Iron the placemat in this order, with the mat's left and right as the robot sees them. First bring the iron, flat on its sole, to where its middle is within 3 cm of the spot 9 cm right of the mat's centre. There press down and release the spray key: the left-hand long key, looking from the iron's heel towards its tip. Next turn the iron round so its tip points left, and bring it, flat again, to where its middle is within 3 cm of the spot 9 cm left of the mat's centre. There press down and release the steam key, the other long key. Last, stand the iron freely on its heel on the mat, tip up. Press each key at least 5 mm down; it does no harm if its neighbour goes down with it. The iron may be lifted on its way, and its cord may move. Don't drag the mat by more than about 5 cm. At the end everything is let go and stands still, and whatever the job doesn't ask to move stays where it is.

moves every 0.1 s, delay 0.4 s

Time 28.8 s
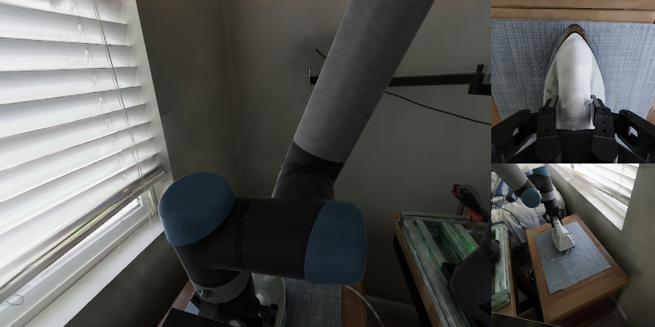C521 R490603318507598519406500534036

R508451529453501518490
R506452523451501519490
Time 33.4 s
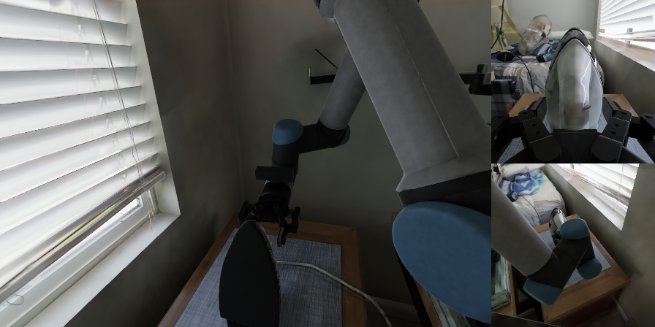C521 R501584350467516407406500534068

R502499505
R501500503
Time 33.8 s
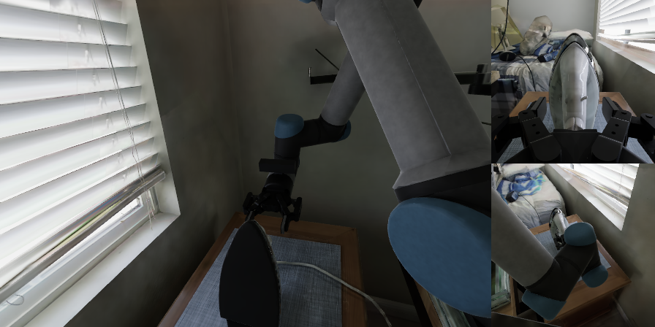C521 R504582357467516407406500534068

hold
hold
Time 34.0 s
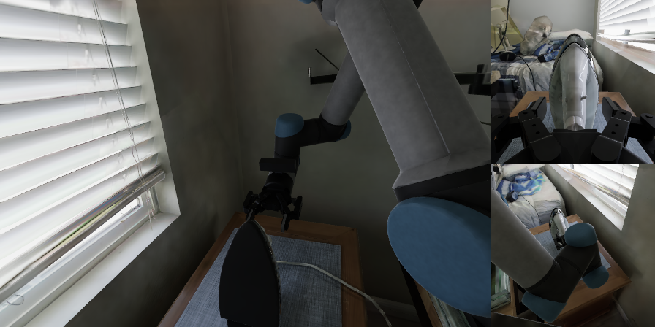C521 R504582358467516407406500534068

hold
hold
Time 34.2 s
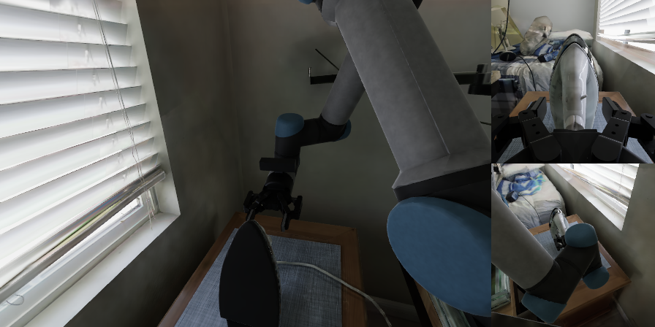C521 R504582358467516407406500534068

hold
hold
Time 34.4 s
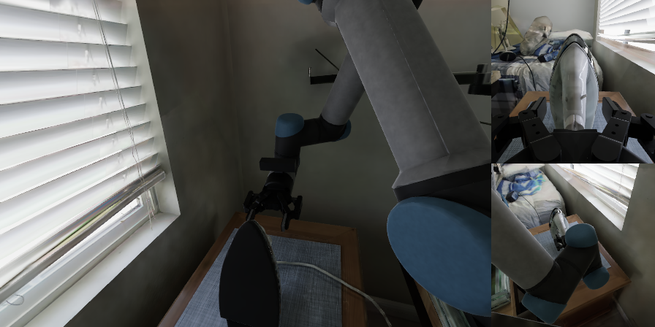C521 R504582358467515407406500534068

hold
hold
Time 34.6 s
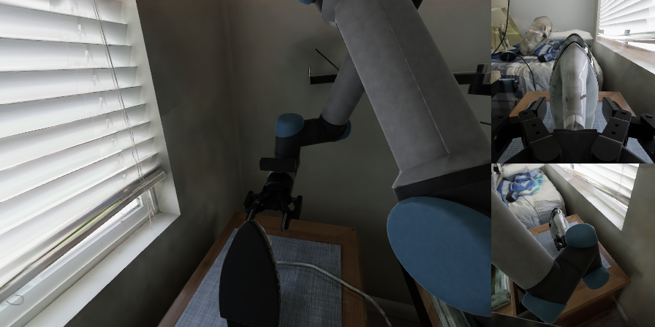C521 R504582358467515407406500534068

hold
hold
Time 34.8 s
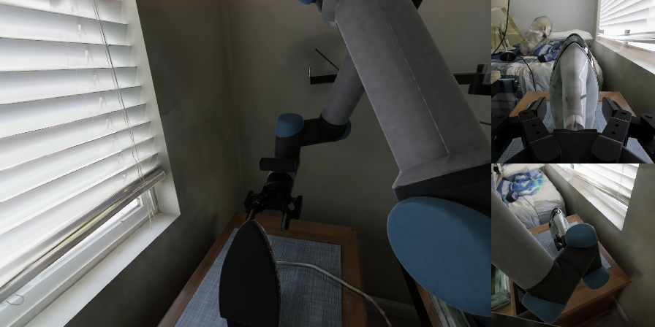C521 R504582358467515407406500534068

hold
hold
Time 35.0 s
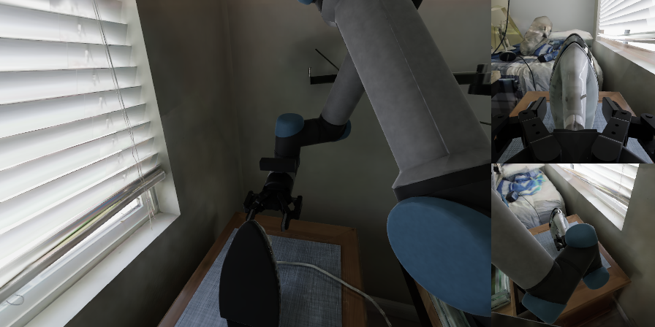C521 R504582358467515407406500534068

hold
hold
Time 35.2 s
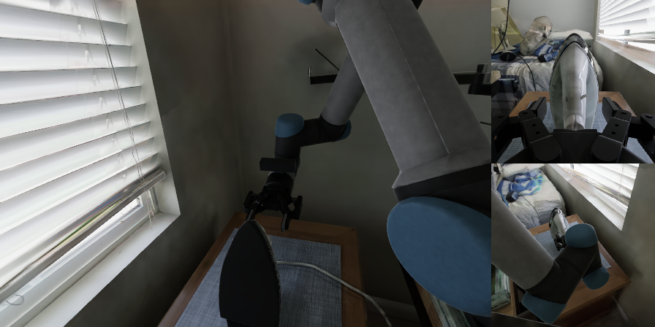C521 R504582358467515407406500534068

done
